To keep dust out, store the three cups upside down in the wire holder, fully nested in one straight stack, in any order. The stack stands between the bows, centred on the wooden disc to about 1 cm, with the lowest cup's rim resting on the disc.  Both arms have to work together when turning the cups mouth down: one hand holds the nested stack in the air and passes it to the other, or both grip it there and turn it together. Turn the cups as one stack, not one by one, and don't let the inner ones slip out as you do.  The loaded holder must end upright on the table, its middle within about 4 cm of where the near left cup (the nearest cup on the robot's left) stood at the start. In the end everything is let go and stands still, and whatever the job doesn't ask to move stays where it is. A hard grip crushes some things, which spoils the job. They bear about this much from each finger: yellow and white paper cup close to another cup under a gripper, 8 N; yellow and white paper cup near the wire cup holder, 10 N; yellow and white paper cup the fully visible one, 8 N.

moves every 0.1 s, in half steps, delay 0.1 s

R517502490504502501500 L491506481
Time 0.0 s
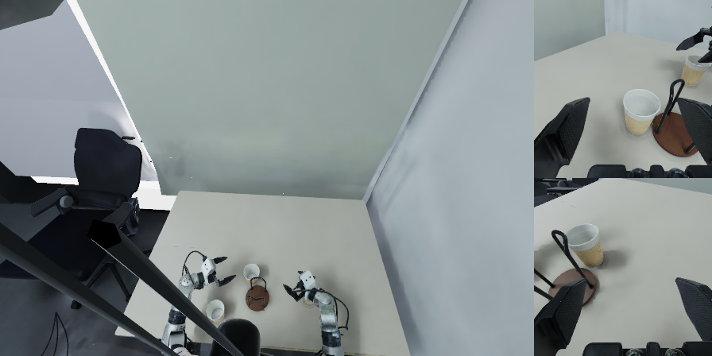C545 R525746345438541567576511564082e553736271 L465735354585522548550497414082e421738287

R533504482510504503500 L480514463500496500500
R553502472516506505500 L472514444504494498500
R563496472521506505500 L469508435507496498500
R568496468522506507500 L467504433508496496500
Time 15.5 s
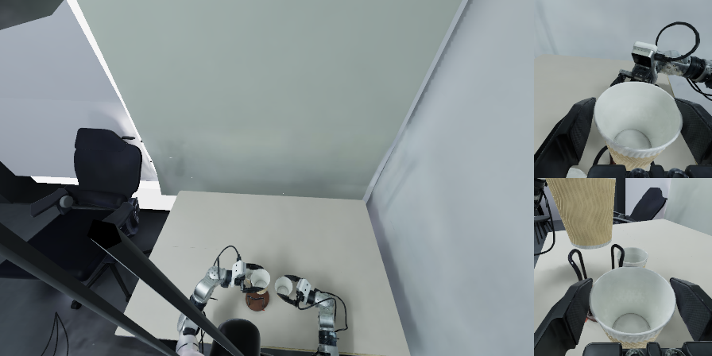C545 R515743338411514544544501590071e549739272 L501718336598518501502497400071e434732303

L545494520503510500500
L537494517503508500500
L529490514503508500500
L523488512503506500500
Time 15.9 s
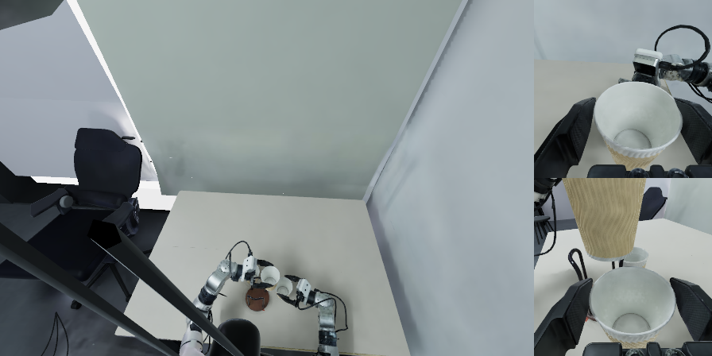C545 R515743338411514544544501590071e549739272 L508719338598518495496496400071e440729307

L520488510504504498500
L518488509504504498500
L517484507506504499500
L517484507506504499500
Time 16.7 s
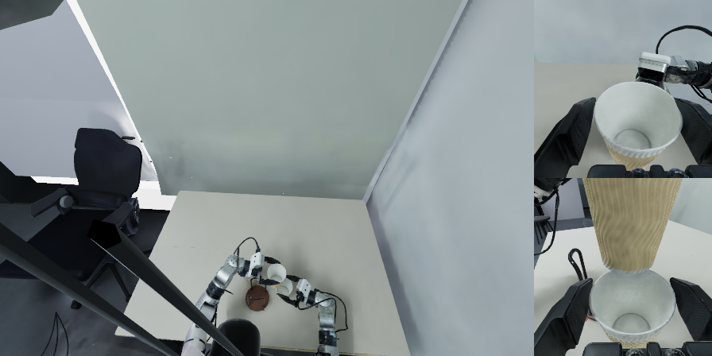C545 R515743338411514544544501590071e549739272 L513719340598519491491496400071e445726309

L504484501
L503484500
L502482501
L502486501
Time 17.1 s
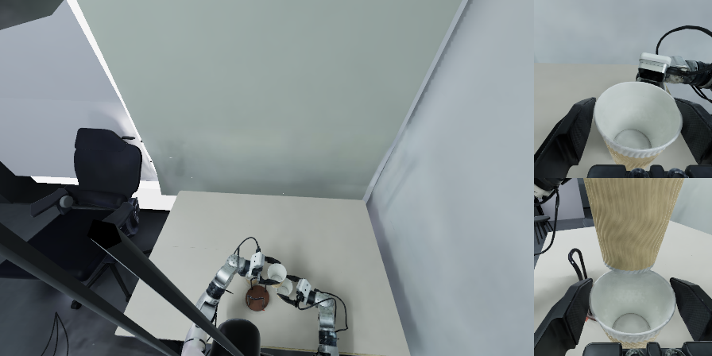C545 R515743338411514544544501590071e549739272 L514719340598519490491497400071e446725309

L502490501
L499494502
L499496502
hold
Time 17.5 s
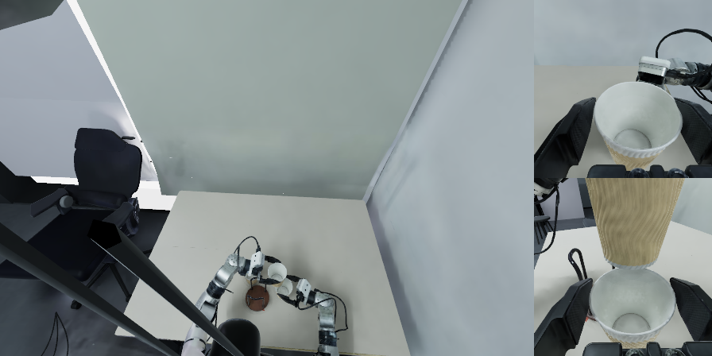C545 R515743338411514544544501590071e549739272 L514718340598518490491498400071e446725310

hold
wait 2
L511500496
L520500490
L535504483
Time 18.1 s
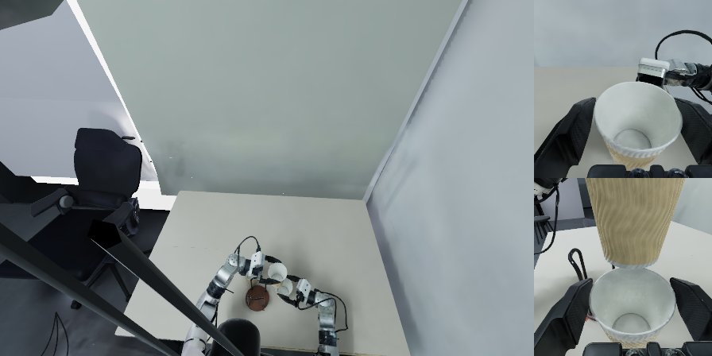C545 R515743338411514544544501590071e549739272 L515717340598517490490498400071e447725310

L542508477
L533524482
L517536490
L505556496
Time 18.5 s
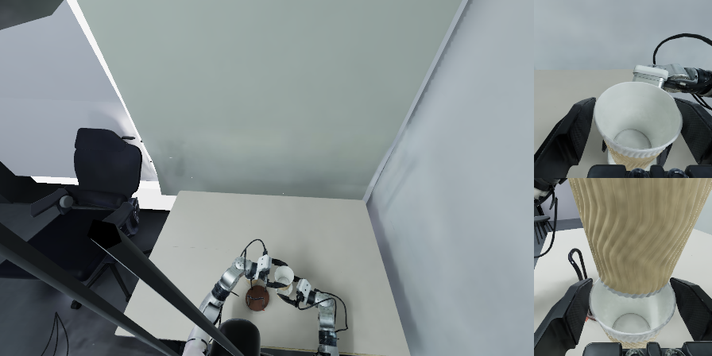C545 R515743338411514544544501590071e549739272 L521719337598517490490498401071e449727309

L504568498
L504568498
L505560496
L504544495
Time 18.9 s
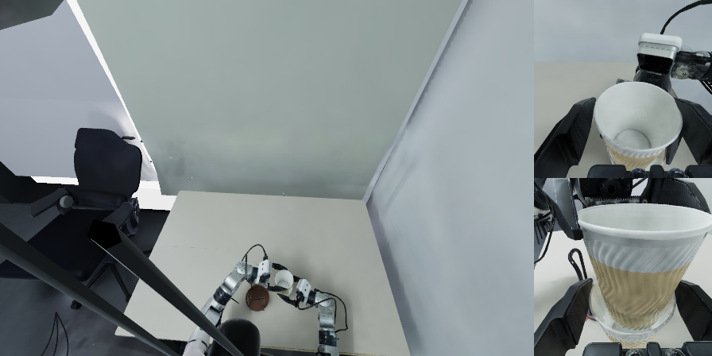C545 R515743338411514544544501590071e549739272 L521730338598517491491498400071e449732306

L504532495
L501520496499500502514
L501514496499500502511
L502510494499500502507
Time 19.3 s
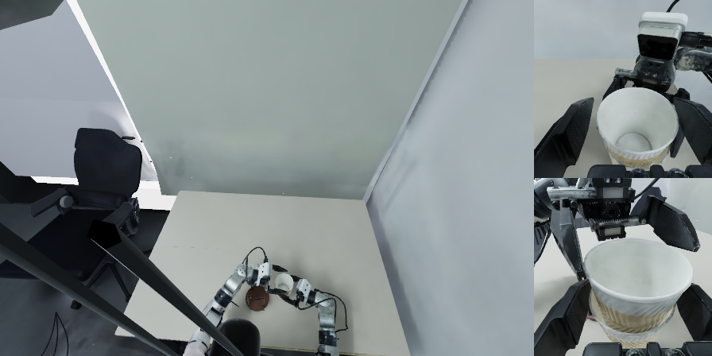C545 R515743338411514544545501589071e549739272 L521733337598518491491498400080e450733305

L502508494
L502508494
L502508494
L482496497
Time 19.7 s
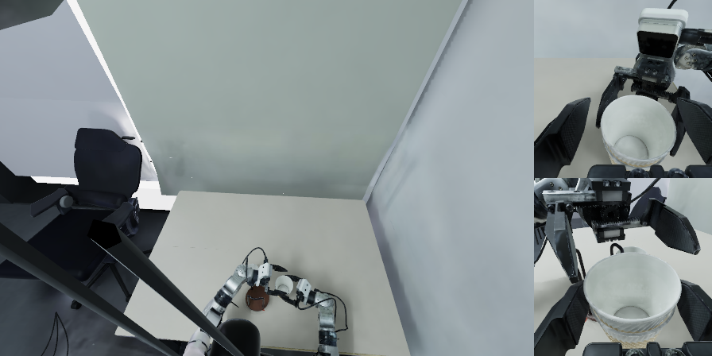C545 R515743338411514544545501589071e549739272 L521734337598518491491498400081e448733305

L463486500
L438486496498496506495
L427488491496492512495
L440490488496494512495
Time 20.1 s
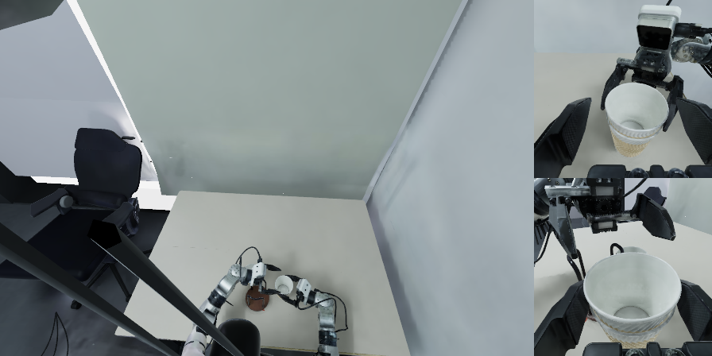C545 R515743338411514544545501589071e549739272 L511733338597524495495498400077e442734304

L444498481495492516495
L435508480495486521495
L443510483496486519495
L444508478496486522495
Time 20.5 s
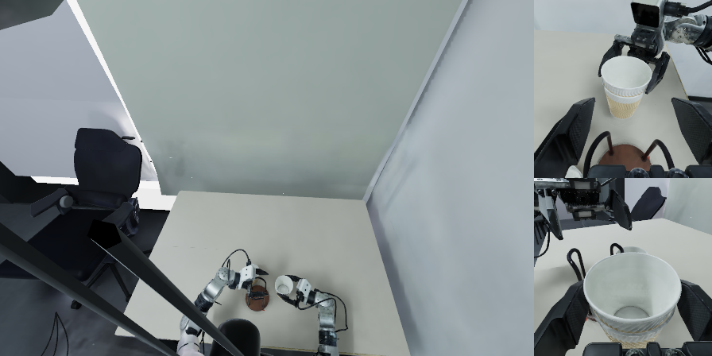C545 R515743338411514544545501589071e549739272 L500735334593536500501497400071e432733301

L435512480495482524495
L440512483496484522495
L441512482495484521495
L433514483494482525495
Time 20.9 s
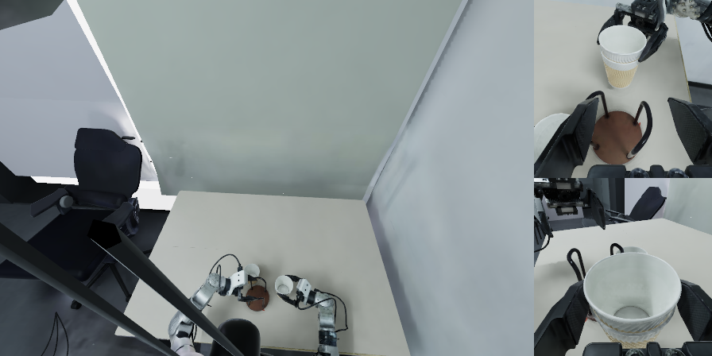C545 R515743338411514544545501589071e549739272 L490737331587550507511496401064e425731298

L441514486495484521495
L448528486496484522495
L448546489495482524495
L456540492496484519495
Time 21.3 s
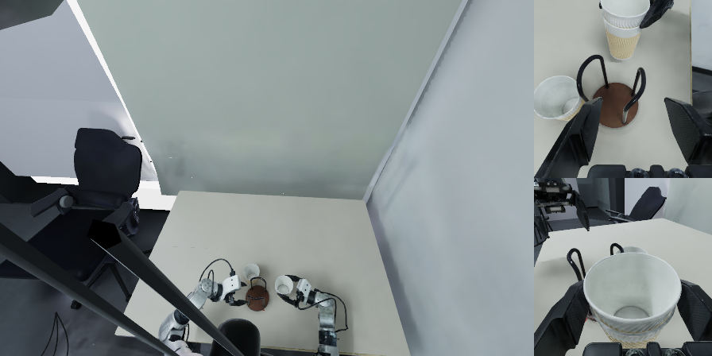C545 R515743338411514544545501589071e549739272 L480743327577563513520496402057e419730294

L470546497499488514495
L479552502500488513495
L479556505500488513495
L484546505499490512495
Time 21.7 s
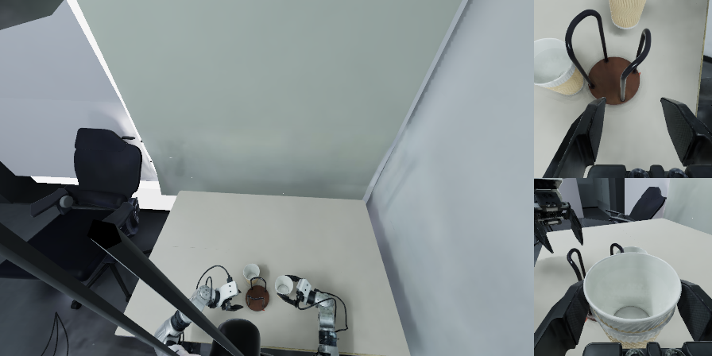C545 R515743338411514544545501589071e549739272 L476751326570569516526497403050e417731290

L485540504500492510495
L489524504500494507495
L489522504499494504495
L489520504499494504495
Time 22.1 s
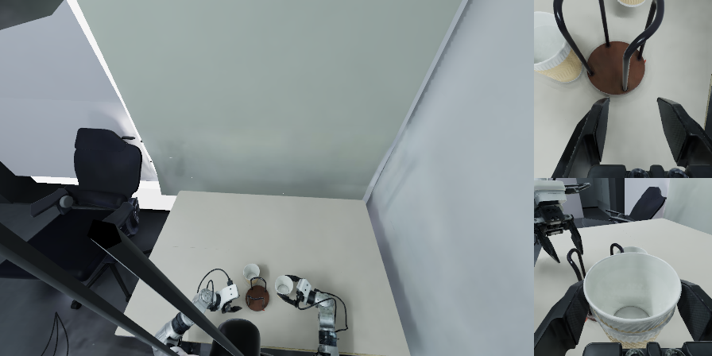C545 R515743338411514544545501589071e549739272 L475756326567572518528498404043e416733288

L489522504499494504495
L489522504499494504495
L489522504499494504500
L489522504499494504500
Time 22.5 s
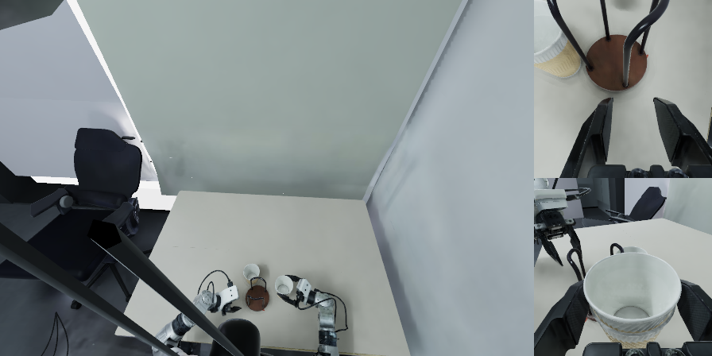C545 R515743338411514544545501589071e549739272 L474759325565573519529498404037e416734288

L490520503499494504500
L492514504499494504500
L492508504
L492506504
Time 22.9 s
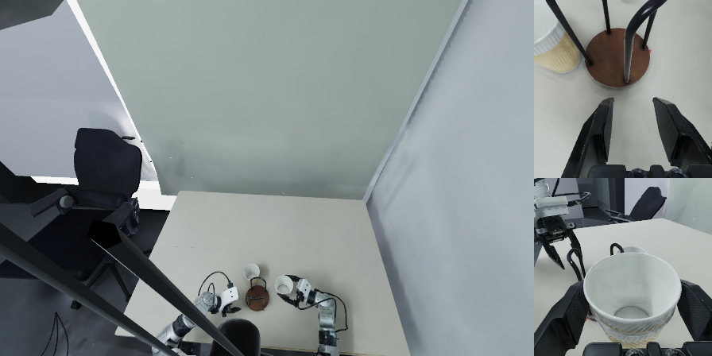C545 R515743338411514544545501589071e549739272 L474761325564575519531499405037e416734287

L492504504
L492504504
L492504504
L495502504
L495502504
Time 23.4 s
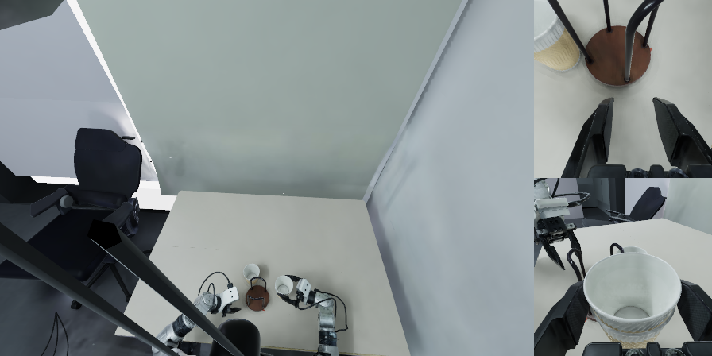C545 R515743338411514544545501589071e549739272 L473761326563575520531499405037e416734287

L495502504
hold
hold
hold
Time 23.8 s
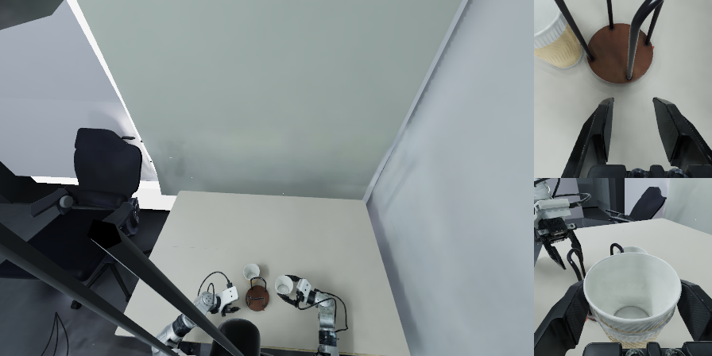C545 R515743338411514544545501589071e549739272 L473761326563575520532499405037e417734288

hold
L515500506
L529498511
L549500518
L562504521
L554508518
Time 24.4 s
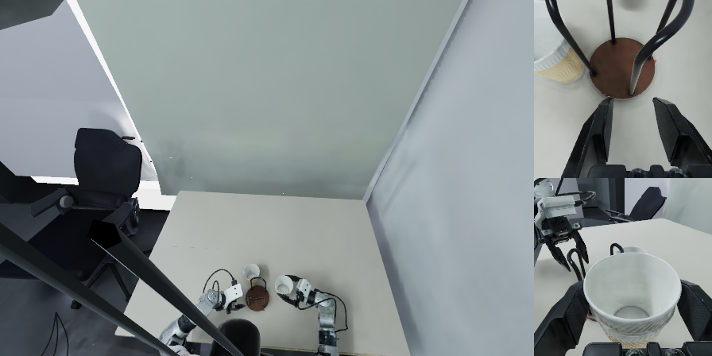C545 R515743338411514544545501589071e549739272 L481760330564574521532500405037e422735292

L539510511
L519508504498500503463
L510504500499502502463
L503502500499502502478
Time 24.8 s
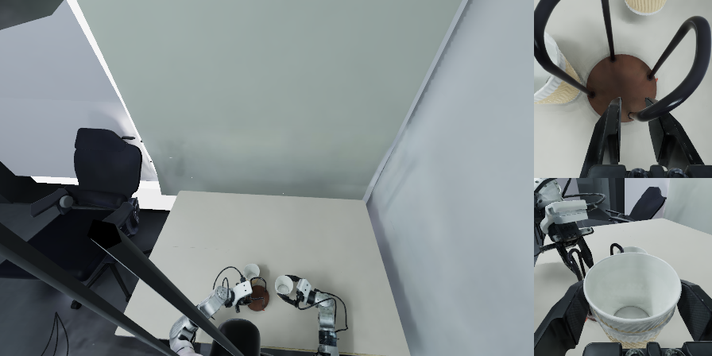C545 R515743338411514544545501589071e549739272 L485761331563575520532498405006e427736296

L504500498500502500495
L503500500500502500494
L504500498502502501494
hold
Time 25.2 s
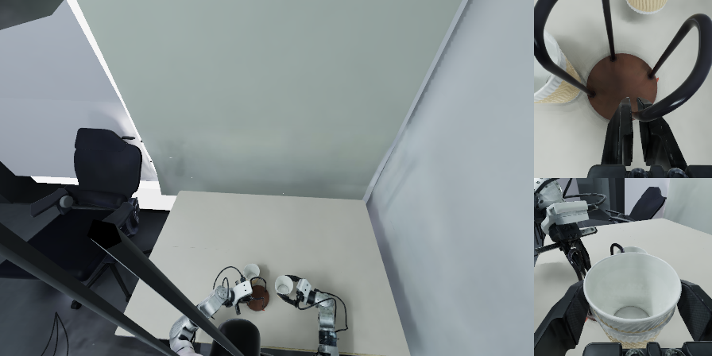C545 R515743338411514544545501589071e549739272 L485761331563575520532499405006e427736296

hold
L493486490
L484474481500504500494
L459472475498512499494
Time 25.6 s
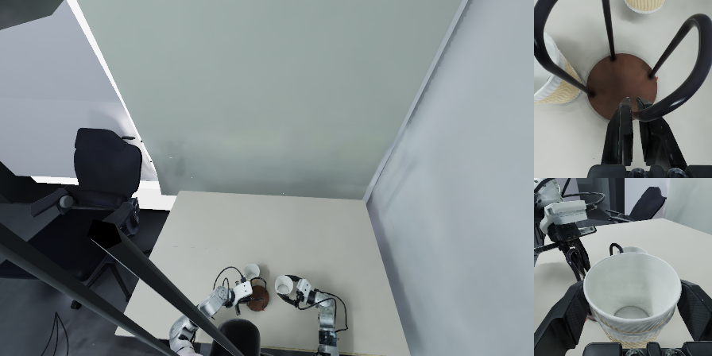C545 R515743338411514544545501589071e549739272 L484761330561576521532500405006e424735295

L444472471501522496494
L443478476501522496494
L449480478503526492494
L445484477503528492494
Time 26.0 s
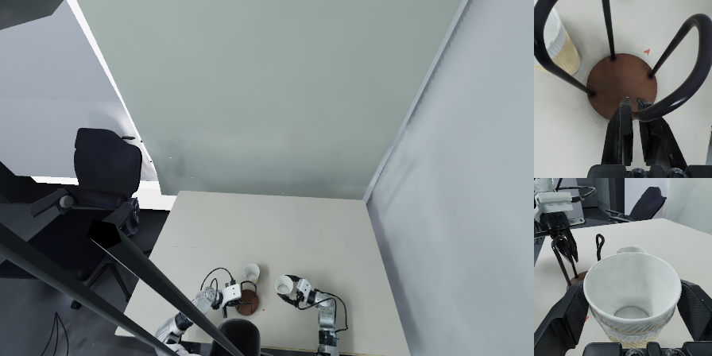C545 R515743338411514544545501589071e549739272 L472758325563577512521498402006e415730289

L433490480503528492494
L430488483506528492494
L428488487508528493494
L427488488508528496494
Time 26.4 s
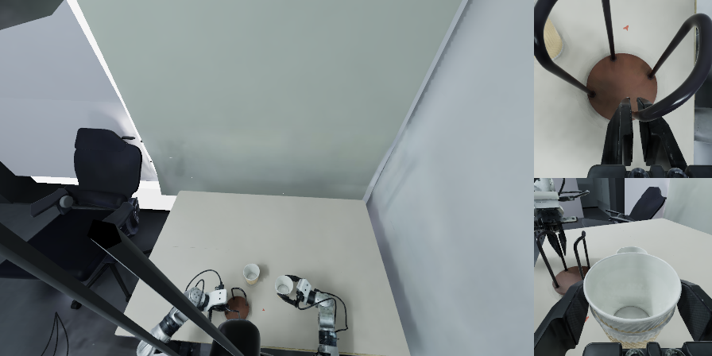C545 R515743338411514544545501589071e549739272 L459759320566575500505496400006e408725281

L454486496508518496494
L458490496507514498494
L458492493504514498494
L452496494504514498494e490474490
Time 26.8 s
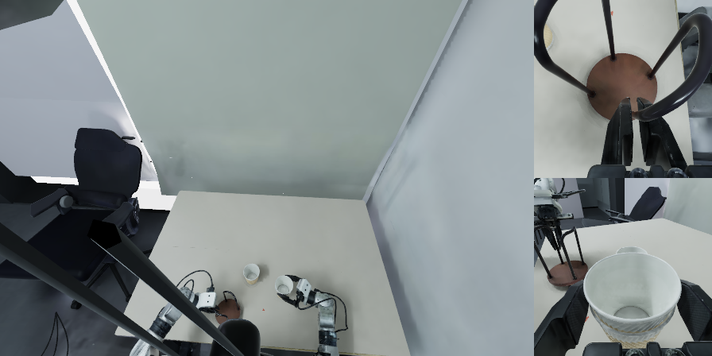C545 R515743338411514544545501589071e549739272 L451759318566575493493497400006e406722278

L460494497504512498494e492474494
L469496495502508497494
L485494497502504494494
L488498499
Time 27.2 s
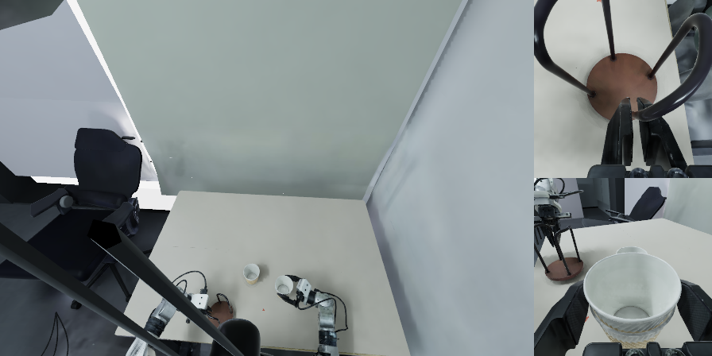C545 R515743338411514544545501589071e549739272 L445760317565575490487498401006e405720277

L489500502502502497494
L487502500e497486500
L487504500e496484502
L490506500
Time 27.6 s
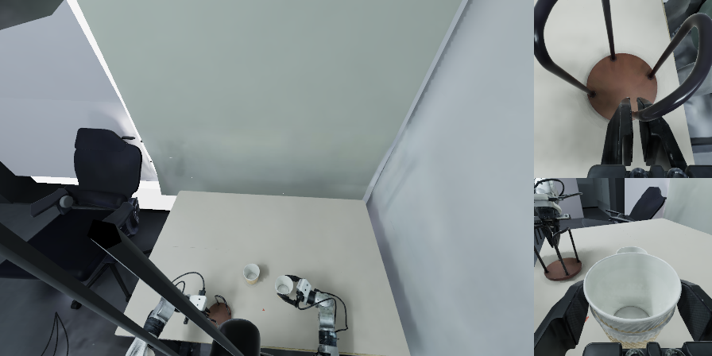C545 R515743338411514544545501589071e549739272 L443761316564576489485498401006e405719276

L496506502
L495504504
L495502504
L496502502
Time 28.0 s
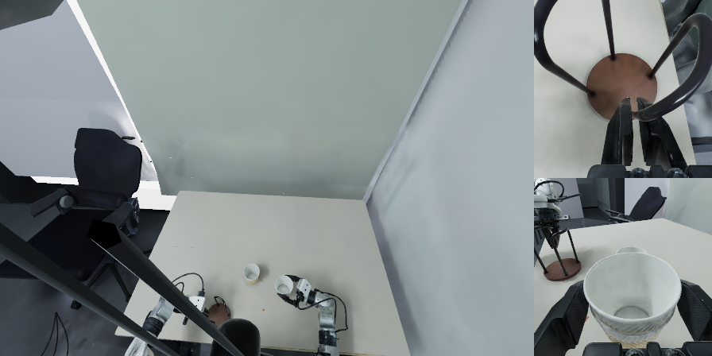C545 R515743338411514544545501589071e549739272 L443761316565575488483499401006e405719277

L496502502
L496502502
L496502502
L496502502
L496502502
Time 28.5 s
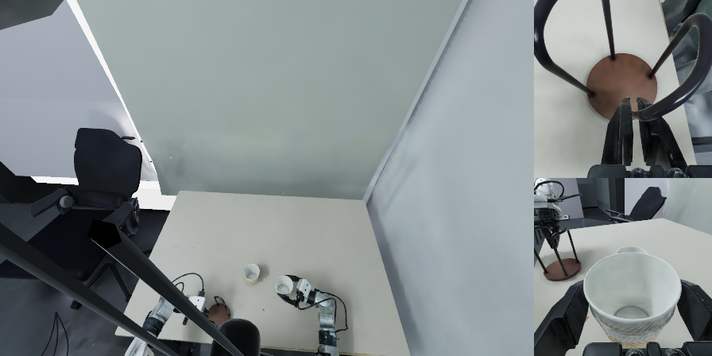C545 R515743338411514544545501589071e549739272 L443761316566575488483500401006e405719277

L496502502
L498502503
L498502503
L496502502
hold
R486486509 L499502502500498500530
R473472517498504499500 L498502503500498500530
R454456526498508499500 L498500499498500499521
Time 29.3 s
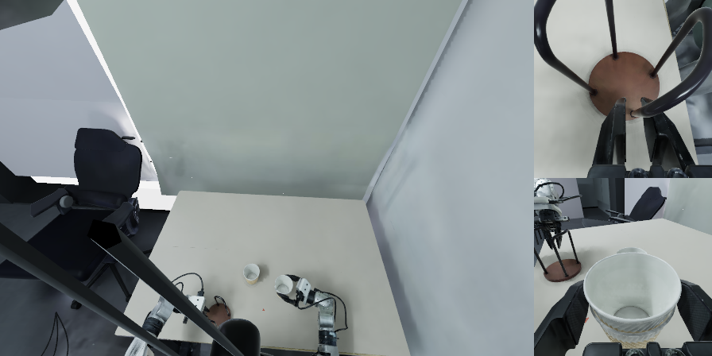C545 R513741339412514545546501589071e549739274 L443762316566575490485500401031e405719276

R444450528497510500500 L498498499500500500505
R442448532499512502500
R435464534496512502500 L485490504
R429480535496512502500 L470486507e498480506
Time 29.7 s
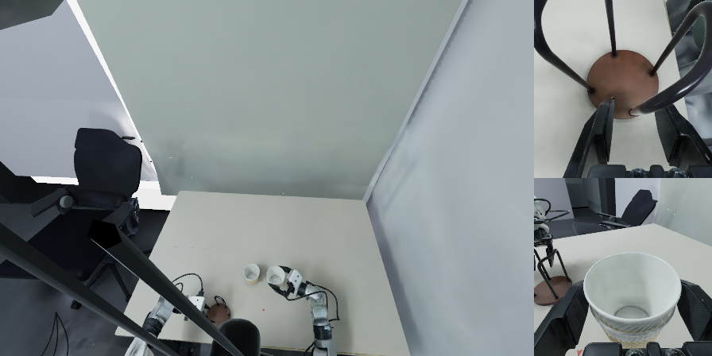C545 R504732345416515552553500585071e547738279 L442762316566575489485499401035e405718277

R429490535496510499500 L460484510e498478509
R430496538497512498500 L462468507502498494500
R430502540498514496500 L466452502504496488500
R427506541498514496500 L465438507510494487500
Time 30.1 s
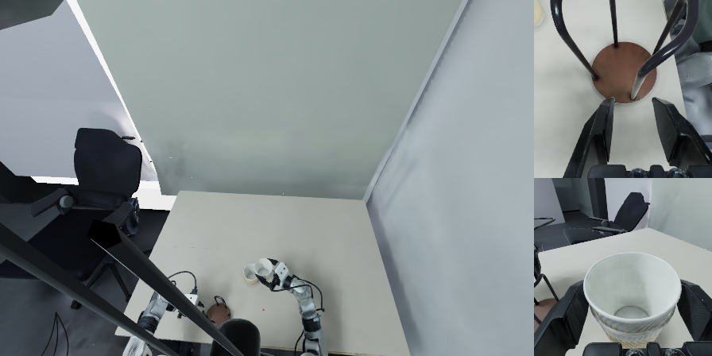C545 R491729352419514558558503581071e540739286 L435757317567574491486500401035e404714276

R440506538498512496500 L480428513516490482500
R453508530498508496500 L494428515518488479500
R466506522498506496500 L502434514518488479500
R478504513 L505454514515494483500e499468494
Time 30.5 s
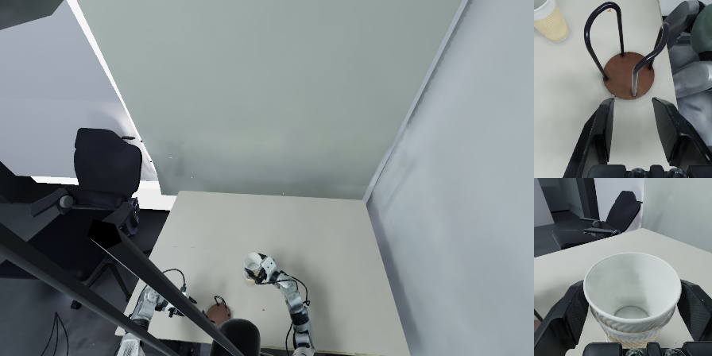C545 R483730358423516562563503577071e534739291 L432747318574567500493508401035e403709274

R485500507 L507460515516494485500e501474498
R490500503 L503470512513492482500
R490498500 L500474510511490481500
R491496498 L500468517515490483500
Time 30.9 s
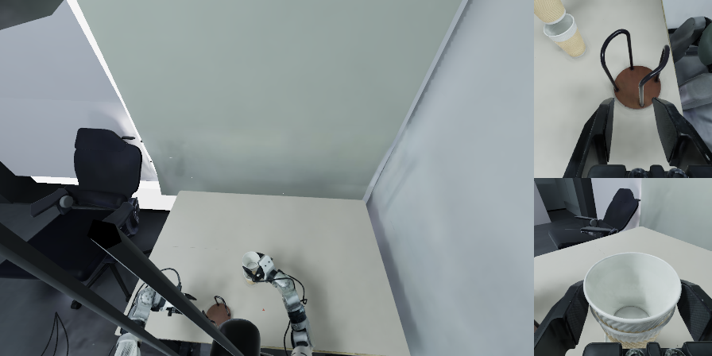C545 R482731358424517563564503577071e533739292 L433742319580560507496516401035e403706273

R491496498 L499474514513490490500
R493496500 L498476513512492491500
R496496499 L500476513510494490500
L500476513511494488500
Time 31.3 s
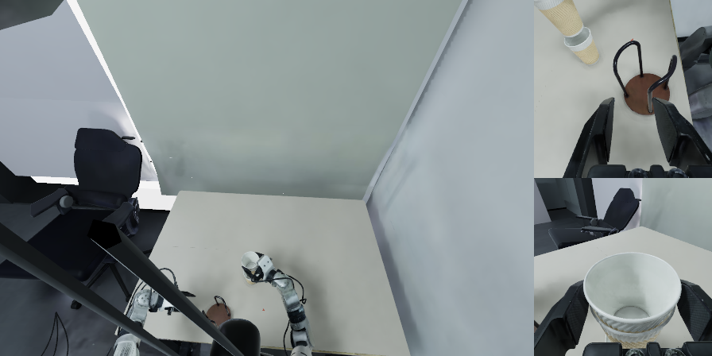C545 R481730358424517562564503577071e532738292 L433738321583554513501522402035e403704272

L498482509510494490500
L497488508506494495500
L497490508504496498500
L498494506
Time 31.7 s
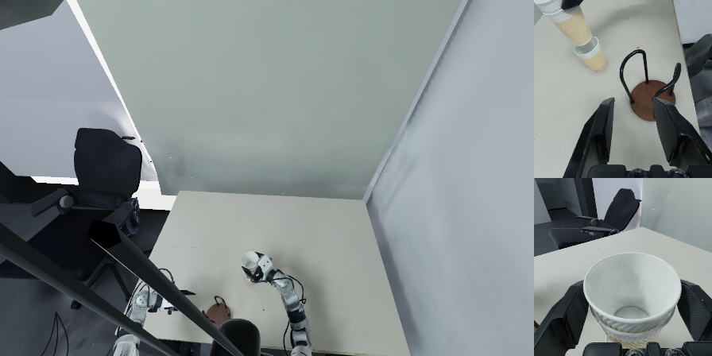C545 R481730358424516562564502577071e532738292 L433737322585551517504525403035e403704272

L496496505
L496496505
L498496503
hold
